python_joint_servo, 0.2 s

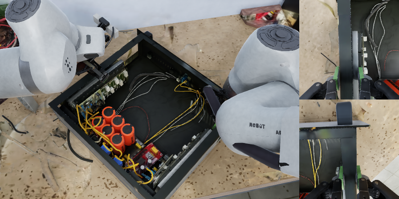R joints 4 3 11 -144 3 146 67, 450 -209 105, -1 3 -100, -81 -58 -1, 25. L joints -4 33 -15 -103 -6 151 44, 680 88 107, 20 -26 -94, -80 -59 -1, 37. Camera 204 30 771, 48 -9 -87, -19 -98 0
right.servo_j([0.069, 0.046, 0.186, -2.510, 0.056, 2.553, 1.165])
right.gripper.move(0.025)
left.servo_j([-0.067, 0.584, -0.264, -1.802, -0.107, 2.627, 0.767])
left.gripper.move(0.037)

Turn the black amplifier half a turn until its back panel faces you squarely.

right.servo_j([0.072, 0.031, 0.189, -2.524, 0.060, 2.553, 1.170])
right.gripper.move(0.054)
left.servo_j([-0.072, 0.592, -0.262, -1.782, -0.104, 2.614, 0.763])
left.gripper.move(0.054)
